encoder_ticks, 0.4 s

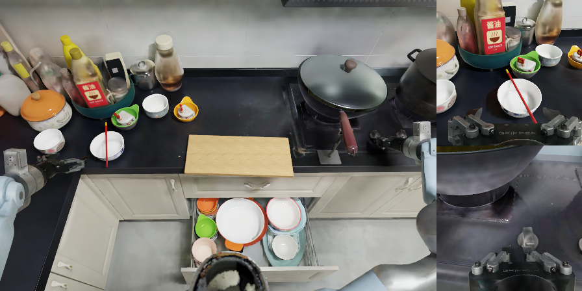R joints -94 -43 19 57 123 -18 -39, 642 -621 33, 70 10 -71, 13 -99 -1, 19. L joints 37 54 2 -104 -125 24 22, 477 492 167, 79 -7 -61, -9 -100 0, 99. Camera 2 18 891, 58 0 -82, 0 -100 0
975,1560,2264,2699,3445,1841,1600,19,2469,2659,2068,865,621,2324,2295,99

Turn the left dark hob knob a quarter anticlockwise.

962,1562,2268,2681,3446,1842,1590,18,2469,2659,2068,865,621,2324,2295,100
